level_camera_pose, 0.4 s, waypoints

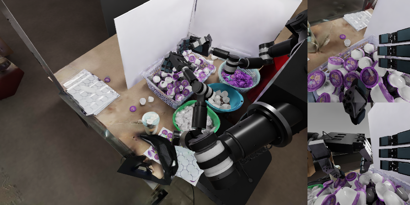R 199 868 907, -64 -8 -76, 55 -74 -39, 70, tips -113 -53 138, -126 -133 138, -102 -153 138, -78 -173 131. L 138 992 795, -32 90 -29, -78 -8 62, 64, tips -112 58 136, -124 131 137, -98 149 135, -75 170 128. Camera 1208, 0 86 51, 100 0 0
R550717477436492424555426461070t500500500i500500500m500500500r500500500 L534748449468590471422492562064t500500500i500500500m500500500r500500500

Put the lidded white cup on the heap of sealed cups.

R550717477436492424555426461069m499499500r500499500 L534742449468590471422492562064t500501500i499501500r500501500
